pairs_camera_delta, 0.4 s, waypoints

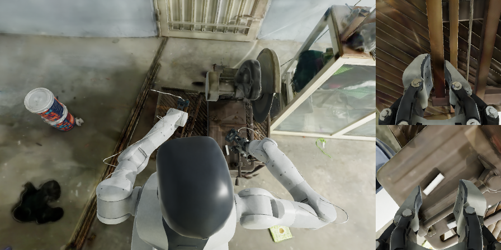R 249 108 1245, -47 -4 88, 62 -73 30, 46. L -36 -33 1394, 9 3 100, 95 28 -10, 16. Camera 1343, 2 -37 -93

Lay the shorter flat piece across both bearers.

R: position x=+0 y=+0 z=+0 grip=+1 | L: position x=-8 y=+35 z=-9 rotation rx=-0.3 ry=+0.0 rz=+0.3 grip=-16
